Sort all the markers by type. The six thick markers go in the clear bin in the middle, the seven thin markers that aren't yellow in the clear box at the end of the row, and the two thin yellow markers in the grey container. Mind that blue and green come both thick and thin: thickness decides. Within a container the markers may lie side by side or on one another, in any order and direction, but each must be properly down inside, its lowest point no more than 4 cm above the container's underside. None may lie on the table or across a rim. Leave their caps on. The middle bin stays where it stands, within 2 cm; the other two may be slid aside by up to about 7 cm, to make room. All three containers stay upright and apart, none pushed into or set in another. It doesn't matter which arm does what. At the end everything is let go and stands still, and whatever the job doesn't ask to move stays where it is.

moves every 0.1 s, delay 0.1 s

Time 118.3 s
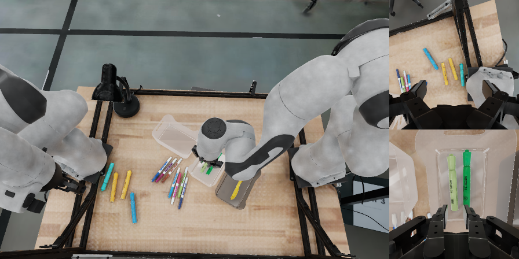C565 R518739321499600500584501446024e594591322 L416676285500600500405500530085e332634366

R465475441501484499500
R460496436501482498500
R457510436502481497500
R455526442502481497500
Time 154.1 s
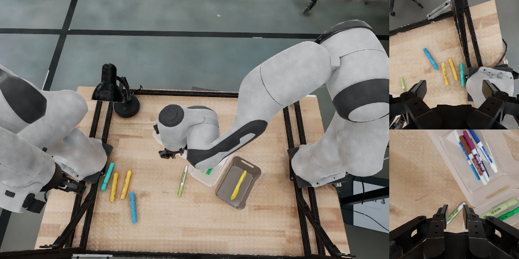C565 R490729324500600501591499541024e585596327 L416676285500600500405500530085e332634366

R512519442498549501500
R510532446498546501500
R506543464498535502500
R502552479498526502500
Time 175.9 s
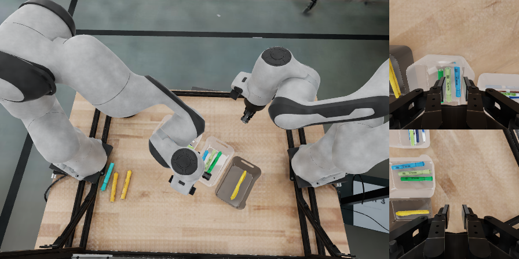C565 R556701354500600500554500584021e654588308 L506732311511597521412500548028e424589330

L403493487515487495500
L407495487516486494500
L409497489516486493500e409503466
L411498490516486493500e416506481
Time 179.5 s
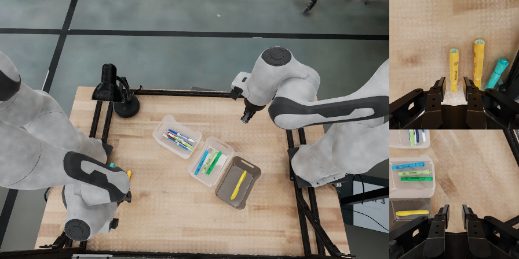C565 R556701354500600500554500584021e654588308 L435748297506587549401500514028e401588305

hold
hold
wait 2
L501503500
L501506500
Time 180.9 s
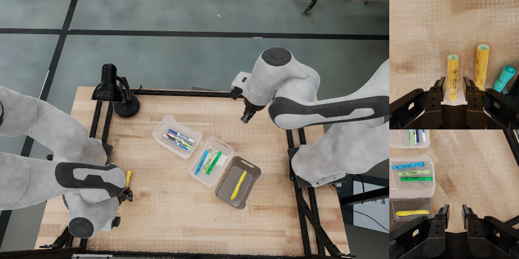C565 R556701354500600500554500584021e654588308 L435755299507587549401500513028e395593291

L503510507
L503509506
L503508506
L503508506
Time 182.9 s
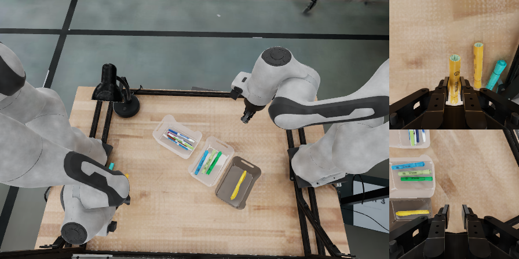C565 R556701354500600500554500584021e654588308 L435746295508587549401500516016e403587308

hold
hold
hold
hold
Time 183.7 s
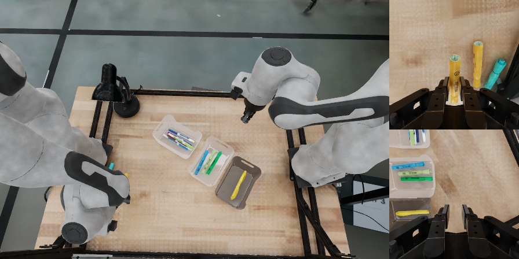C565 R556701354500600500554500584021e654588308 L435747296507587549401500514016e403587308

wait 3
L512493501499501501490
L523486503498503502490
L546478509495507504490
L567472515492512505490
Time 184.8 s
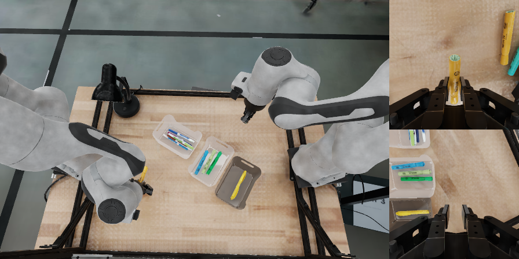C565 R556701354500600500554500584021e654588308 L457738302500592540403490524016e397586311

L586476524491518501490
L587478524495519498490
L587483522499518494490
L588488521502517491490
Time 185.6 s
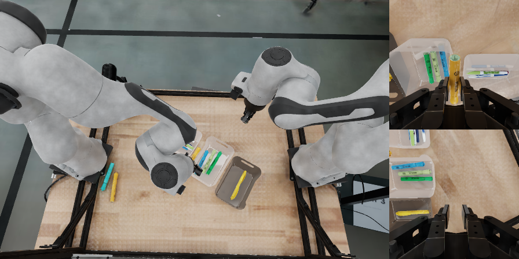C565 R556701354500600500554500584021e654588308 L506726321521589540415497552016e418587325

L550555507502504496490e581539537
L533567501e576543527
L519562496
L512551494
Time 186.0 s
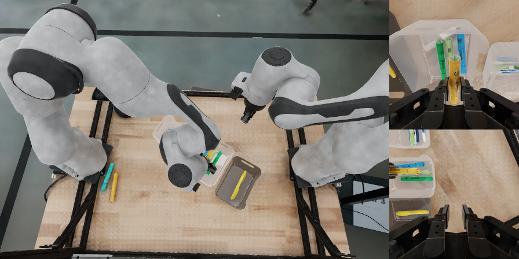C565 R556701354500600500554500584021e654588308 L519739325526587541416500554016e438596336

L511531494501502499514
L511516496501502498512
L511505497502502497512
L510499498502502497500
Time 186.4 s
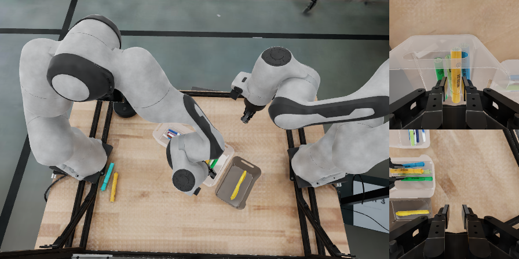C565 R556701354500600500554500584021e654588308 L520750324525588540416499554026e448603339

L508498499502502497500
L507498499502502498500
L506499499502502498500
L505499499502502499500
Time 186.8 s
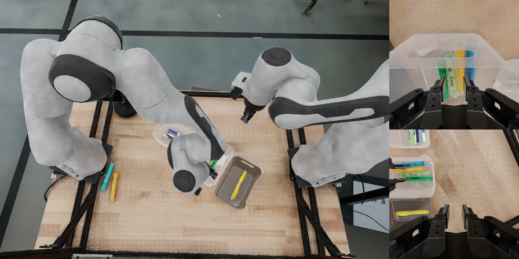C565 R556701354500600500554500584021e654588308 L521750324526587541416500554028e448603339

L503499499
hold
hold
hold
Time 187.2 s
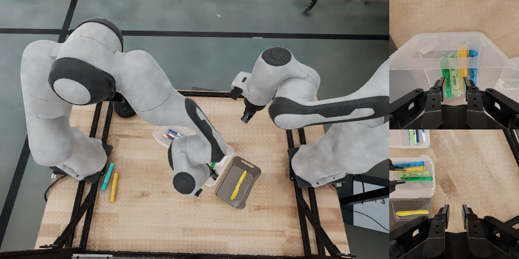C565 R556701354500600500554500584021e654588308 L522750323527587542417500555028e449603338

hold
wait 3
L500485500
L500470500
L491453496
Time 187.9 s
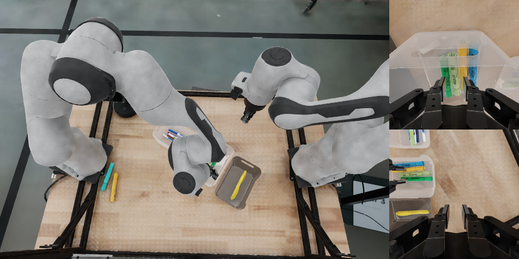C565 R556701354500600500554500584021e654588308 L522750324527586542417500555028e448603337

L480439493499501500500
L453442485498500498500
L428449479498498496500
L408464475497495494500
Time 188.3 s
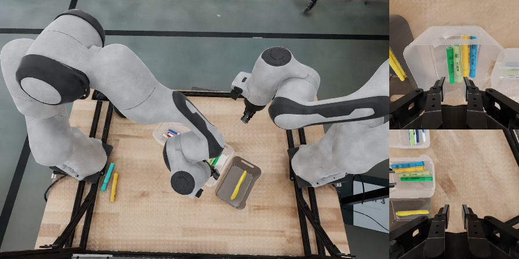C565 R556701354500600500554500584021e654588308 L520737319529587541416502554028e437595333

L397475474497493492500
L395484475497489492500
L396488476497487492500
L400491477498485493500
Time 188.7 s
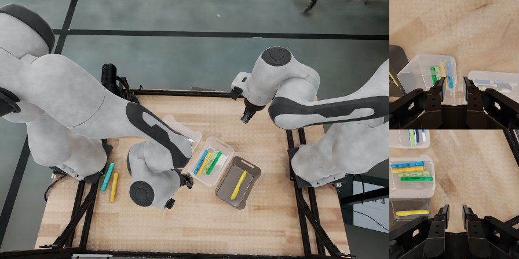C565 R556701354500600500554500584021e654588308 L494732308529587539413508548028e415587321

L404493477499484494500
L407495478500482496500e414502499
L409497479501480499500
L410500479502479502500
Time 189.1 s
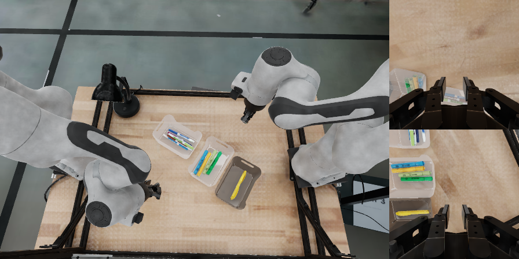C565 R556701354500600500554500584021e654588308 L465732298524588542406510532028e393585315

L411504477502478505500
L414509479503479506500
L416514480503481507500
L434520488502485507500
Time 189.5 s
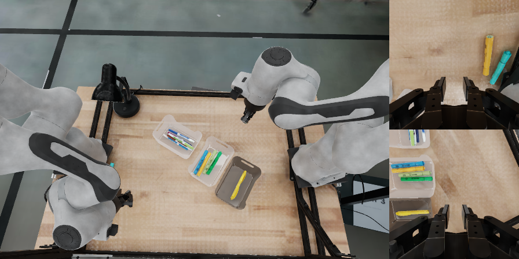C565 R556701354500600500554500584021e654588308 L439733290511587548401506513028e384586318

L449526495502489506500
L469529505501492505500
L481532509500494505500
L490531510499496504500
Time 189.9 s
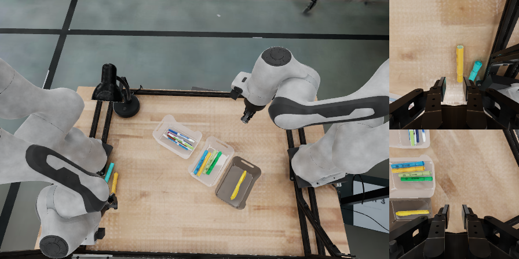C565 R556701354500600500554500584021e654588308 L425738289505586551400503505028e390586315

L494530511498497503500
L493526510498497503500
L492522508498498503500
L492516505497498503500
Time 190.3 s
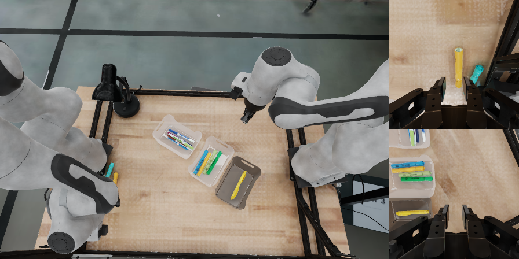C565 R556701354500600500554500584021e654588308 L425745292504585552400502504028e401586310

L494511503497498502500
L496508502497498502500
L497505502498498501500
L498505502498498501500
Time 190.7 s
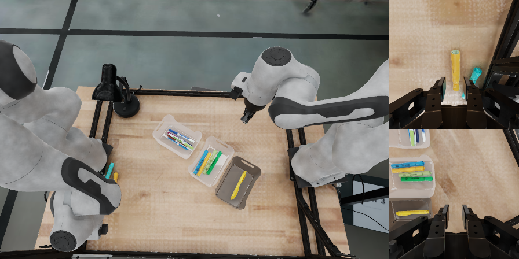C565 R556701354500600500554500584021e654588308 L424747293503586552400501503028e407587309

L498505502498498501500
L498504502
L497503502
L498502502
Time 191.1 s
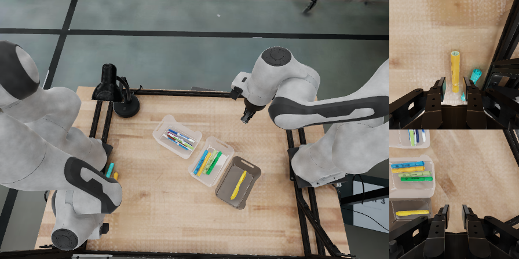C565 R556701354500600500554500584021e654588308 L424748293501586550400501502028e408587309

hold
hold
hold
hold
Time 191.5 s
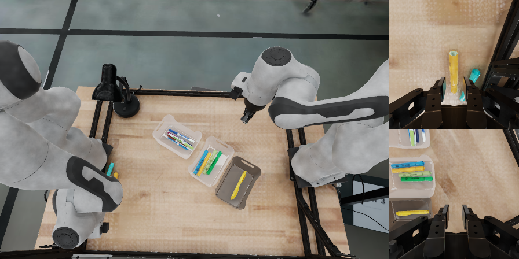C565 R556701354500600500554500584021e654588308 L423748293501587550400500501028e409587309

L502502501500501503500
L503505503500501507500
L502512507500501507500
L501517509500500507500
L499519509500500506500
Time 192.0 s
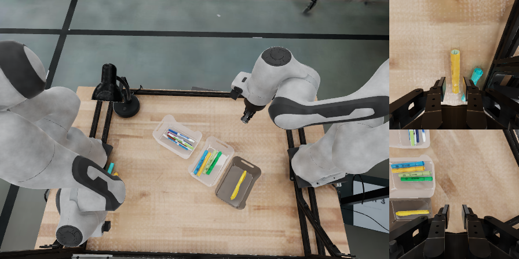C565 R556701354500600500554500584021e654588308 L424749295500587550400498503028e412588309

L496520507500499505500
L496517503500499504500
L498514501
L500510499
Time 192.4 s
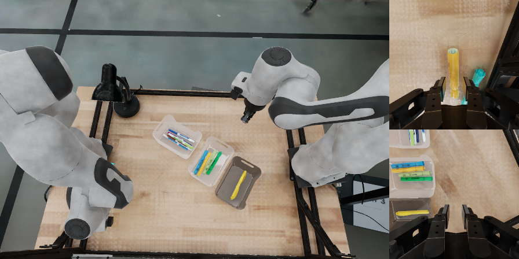C565 R556701354500600500554500584021e654588308 L423754299496587550400494503028e423591308

L502508498
L503506497
L503506497
L503505497
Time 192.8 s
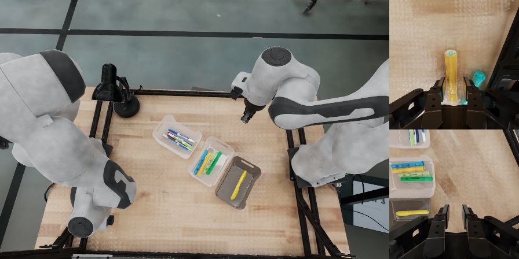C565 R556701354500600500554500584021e654588308 L423757300494587550400492502028e428593308

L503505497
L503504496501500499472
L504502496501500499472
L503501495501500499476
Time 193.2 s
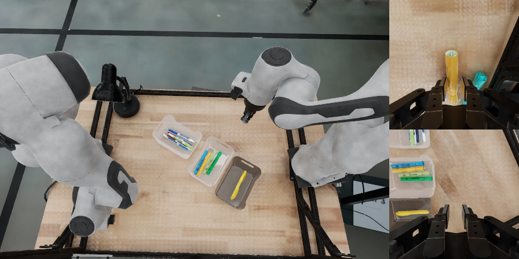C565 R556701354500600500554500584021e654588308 L423758300494587549400493502020e430594308

L500501496501501500484
L500493491501501500484
L501485486501501500484
L502470478
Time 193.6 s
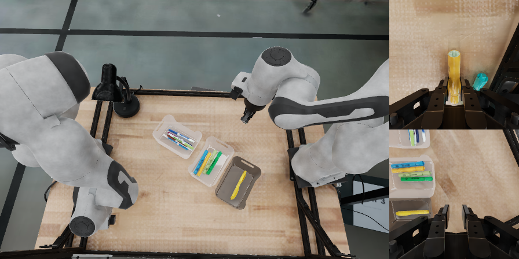C565 R556701354500600500554500584021e654588308 L423758300494587549400492501016e428593308

L507456474
L514461484502503497490
L518470496502504495490
L516482506502504496490
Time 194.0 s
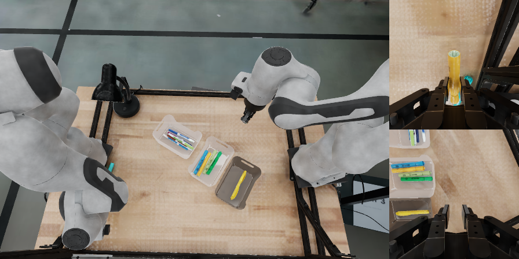C565 R556701354500600500554500584021e654588308 L421750291492587548400491500016e416589308

L509490510502502499490
L504493511
L502494509
L503495507
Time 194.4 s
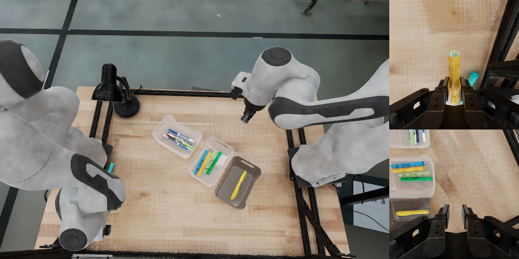C565 R556701354500600500554500584021e654588308 L424748291494587549400493501016e409587309

L503496504
L502497502
hold
hold
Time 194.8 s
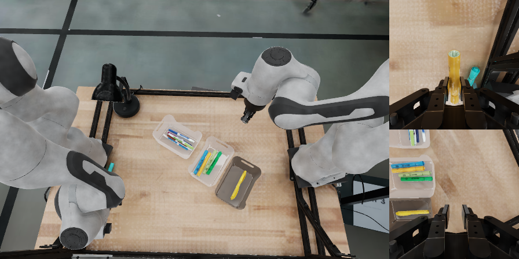C565 R556701354500600500554500584021e654588308 L424746293495587550400493502016e407587310

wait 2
L499501499
L499501499
L499501499
L499501499
L499501499
L499501499
L511494501500501500490
L524488503500503500490
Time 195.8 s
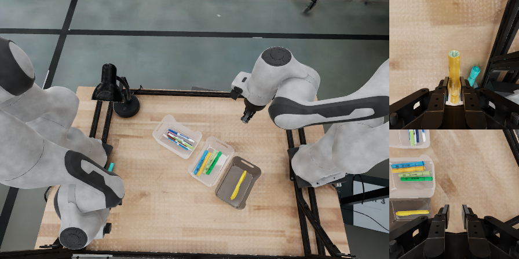C565 R556701354500600500554500584021e654588308 L425746293495587550400493502016e405586310

L549480511501506501490
L572474518500508501490
L587471524500511500490
L594471529500513500490
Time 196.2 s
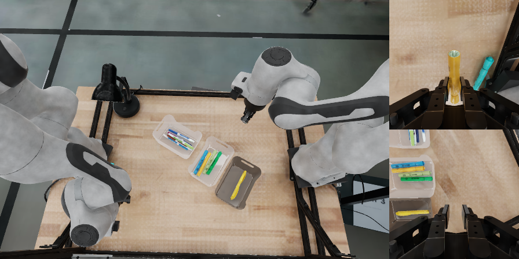C565 R556701354500600500554500584021e654588308 L436742296496586550401491508016e403586312

L594472532501515500490
L592473531500517499490
L592475531500518498490
L592477530499519497490
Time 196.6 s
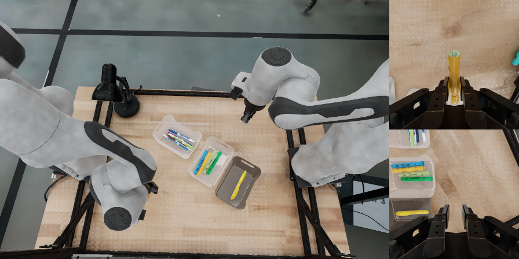C565 R556701354500600500554500584021e654588308 L463734305503587550403490522016e404585316

L592481528498520496490
L592485526497520496490
L592494525497519496490
L593502525496518496490
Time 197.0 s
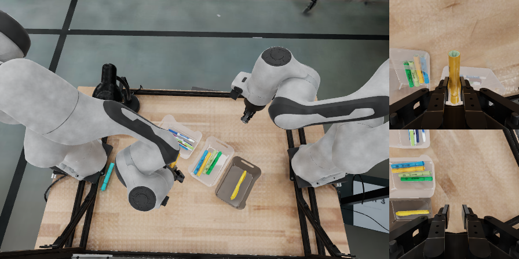C565 R556701354500600500554500584021e654588308 L489727316516586548408495540016e409586320

L587519522496515497490
L581533519496513498490
L560553511496508499490
L543567503496505500490
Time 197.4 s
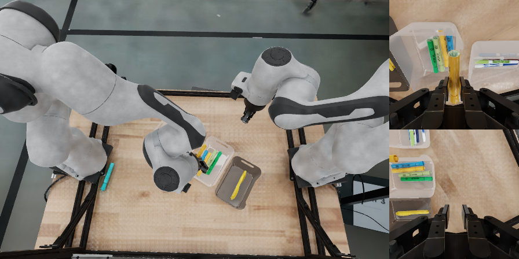C565 R556701354500600500554500584021e654588308 L512728325526585545415498553016e424589326

L526566496496502500490
L516559492496501500490e557534507
L513540491497500499514e538524501
L512523492498500497512
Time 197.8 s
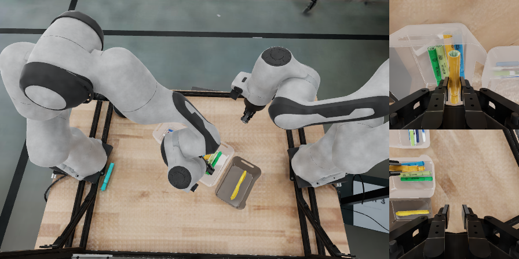C565 R556701354500600500554500584021e654588308 L517745327525587543417497555016e441597332

L512510492498500496512
L511503494499501496500
L510501495499501497500
L509501496499501497500
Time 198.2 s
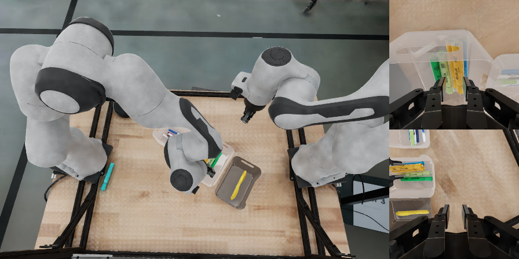C565 R556701354500600500554500584021e654588308 L519748326525587542417497555028e445600332

L508502496
L506503496
L503503497
L502503498
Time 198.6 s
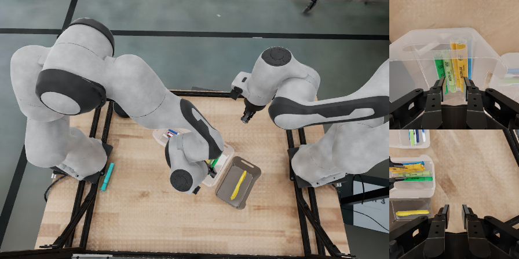C565 R556701354500600500554500584021e654588308 L520748325528586542417499556028e446600331

hold
hold
hold
hold
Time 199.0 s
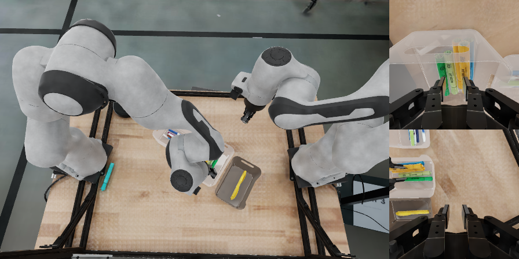C565 R556701354500600500554500584021e654588308 L521749324528587541417500556028e446600331

hold
L499484500
L499470500
L490454498
L480442496
L451445489501498501500
L425452484502495502500
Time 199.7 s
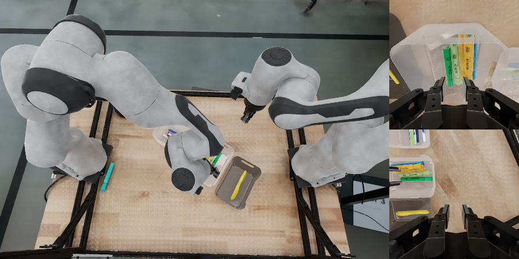C565 R556701354500600500554500584021e654588308 L522740322529587541416502555028e440596329

L404467481503493504500
L394477481504491504500
L391485484506489505500
L392490487507486505500
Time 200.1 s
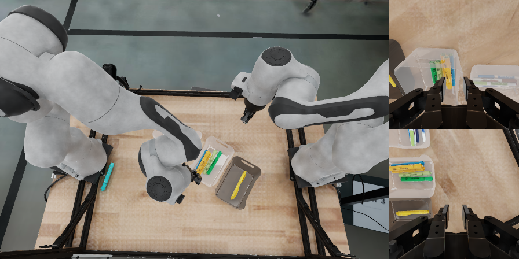C565 R556701354500600500554500584021e654588308 L500733313523589540413500549028e422588323

L394494488508484506500
L397496488508482506500
L399498488509482508500
L401500488509481509500
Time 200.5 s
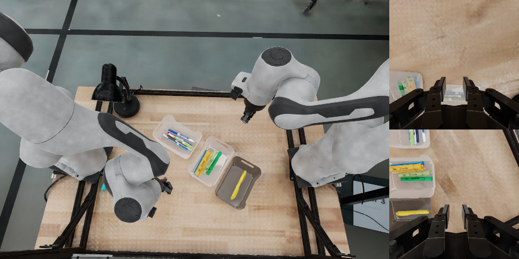C565 R556701354500600500554500584021e654588308 L471733304509588546407492535028e406585317

L402501488509481510500
L402503487509481510500
L405505488508483510500
L408506488508485510500
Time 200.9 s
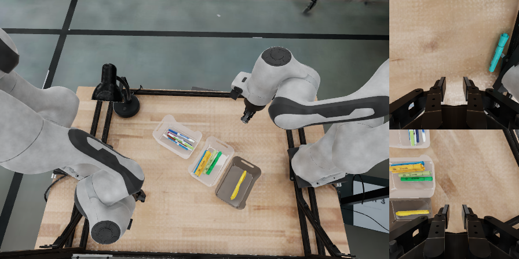C565 R556701354500600500554500584021e654588308 L444734296492585551403481516028e399585315

L424510496506488508500
L440513503505492506500
L458519515504494505500
L470523522504496504500
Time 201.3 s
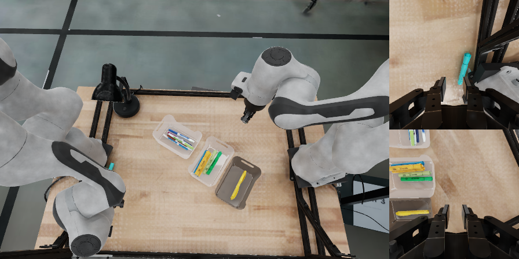C565 R556701354500600500554500584021e654588308 L425737292483583554403476507028e398585313

L478525523502496503500
L482525523502498503500
L486522521501498503500
L489519519501498503500
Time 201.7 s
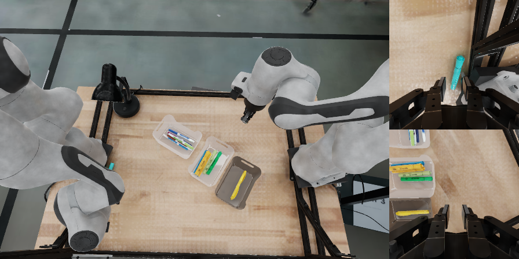C565 R556701354500600500554500584021e654588308 L420743296481582555403474505028e404586311

L491513516501498502500
L493508513
L494504511
L495503510
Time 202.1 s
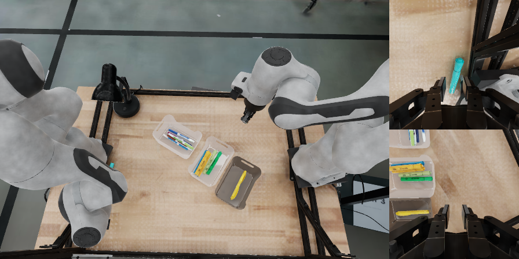C565 R556701354500600500554500584021e654588308 L418746298480581555404473504028e410587309

L496502510
L496502510
L496502509
L496502507
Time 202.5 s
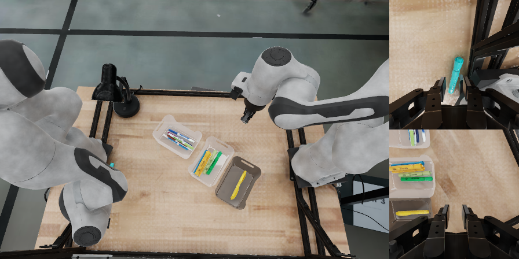C565 R556701354500600500554500584021e654588308 L418746299479581555404473503028e411587309

L497501504
hold
hold
L500499498
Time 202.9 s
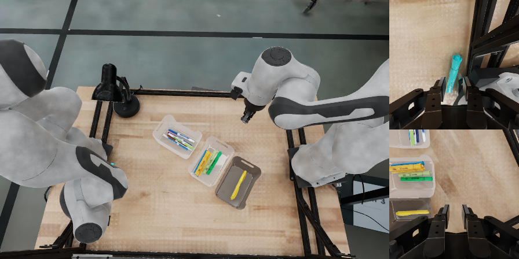C565 R556701354500600500554500584021e654588308 L417747301478581555404473502028e411588309

hold
hold
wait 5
L499509505
L496518511500501500500
